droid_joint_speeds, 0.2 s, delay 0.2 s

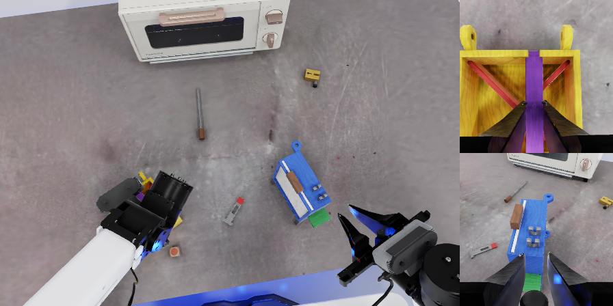R joints 26 29 31 -29 0 0, 226 -197 191, 79 38 -48, 43 -90 0, 21. L joints -35 99 61 -41 -23 -63, 313 162 50, 38 22 -90, 50 -87 0, 15. Camera 153 10 764, 34 -4 -94, -14 -99 0

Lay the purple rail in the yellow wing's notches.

[0.00, 0.00, 0.00, 0.00, 0.00, 0.00, 0.77, 0.04, -0.11, -0.12, 0.02, 0.01, 0.04, 1.00]
